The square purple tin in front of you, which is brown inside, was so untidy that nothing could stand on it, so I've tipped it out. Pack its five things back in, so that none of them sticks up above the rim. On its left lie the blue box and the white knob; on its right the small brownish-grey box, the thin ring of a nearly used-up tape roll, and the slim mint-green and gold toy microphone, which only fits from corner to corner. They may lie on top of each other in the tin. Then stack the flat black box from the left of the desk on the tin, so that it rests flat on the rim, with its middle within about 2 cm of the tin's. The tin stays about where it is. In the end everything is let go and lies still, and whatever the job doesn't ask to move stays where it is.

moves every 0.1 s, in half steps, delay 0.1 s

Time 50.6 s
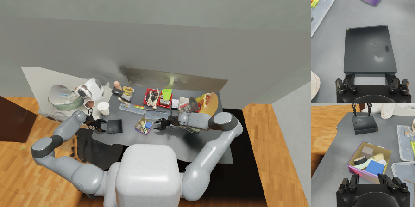C563 R505797347429570503505500600048e601668310 L399816348550587502505500400075e360698276

L518500499
L514500499
L514500499
L512500501
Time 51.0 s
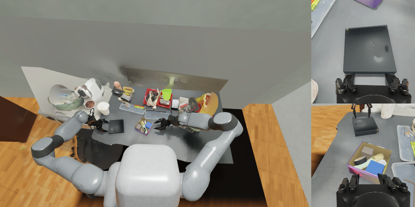C563 R505797347429570503505500600048e601668310 L403816348550587502505500400075e360698276

L512498501
L512498501
L512498501
L508500502
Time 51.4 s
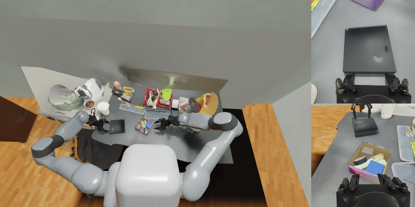C563 R505797347429570503505500600048e601668310 L405816348550587502505499400075e360698276

L504500502
hold
hold
Re519518487
Re538538472
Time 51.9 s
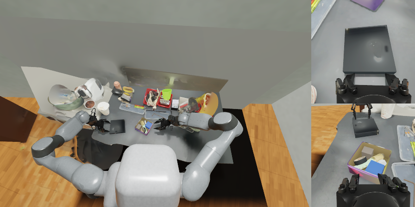C563 R505797347429571503505500600048e602669309 L405816348550587502505500400075e360698276

Re546548465
Re544552461
Re545558457
R504500504e545566453
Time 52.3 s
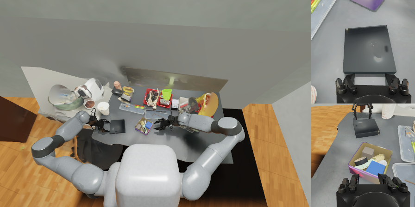C563 R504797347429570503504500600048e608677304 L405816348550587502505500400075e360698276

R508500506e545570449
R510500505e541572445
R512500507e537576444
R512500507e533578444
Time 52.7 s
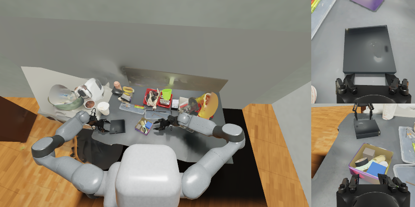C563 R503797346428570502504501600048e614687297 L405816348550587502505500400075e360698276

R514500507e527580442
R516502507e523582443
R516502507e516588439
R514502505e512594437
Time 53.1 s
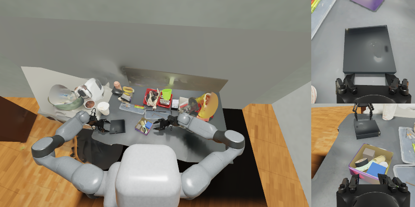C563 R503796346428570503504500600048e617698291 L405816348550587502505500400075e360698276

R514502505e506600434
R514502505e500606432
R518502507e494610428
R521504509e487614425
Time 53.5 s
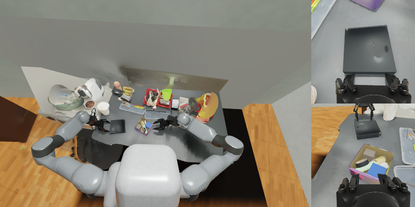C563 R502796346428569502503500600048e618709285 L405816348550587502505500400075e360698276

R523504509e484606429
R527506510500506496500e488584441
R531506512500508496500
R533506512500508496500
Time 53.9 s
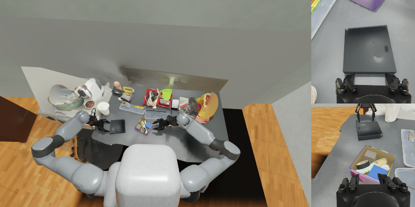C563 R501796346428569501501500600048e616719280 L405816348550587502505500400075e360698276

R535508510500506494500e500528470
R533506512500506494500e498526470
R529506512500508496500
R533506512500508494500
